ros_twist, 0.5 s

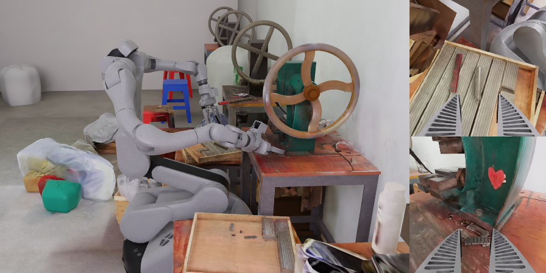R 687 -62 235, 61 67 -42, 73 -68 0, 58. L 357 491 174, 30 -30 -90, -70 -71 0, 71. Camera 527 -1768 915, -9 93 -34, 99 10 0

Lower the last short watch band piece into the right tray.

right_twist: {linear: {x: 0.001, y: 0.003, z: -0.009}, angular: {x: 0.00, y: 0.00, z: -0.01}}
right_gripper: {position: 0.053}
left_twist: {linear: {x: 0.000, y: 0.000, z: 0.000}, angular: {x: 0.00, y: 0.00, z: 0.00}}
left_gripper: {position: 0.072}
